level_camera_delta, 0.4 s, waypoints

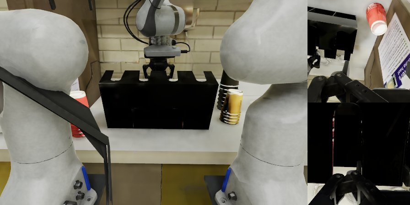R 23 218 807, 1 100 4, -100 1 1, 60. L -209 -60 523, -7 91 42, -99 0 -16, 88. Camera 354, 0 35 94, 100 -1 0

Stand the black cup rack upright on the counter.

R504390459513500501459 L500500500500500500499
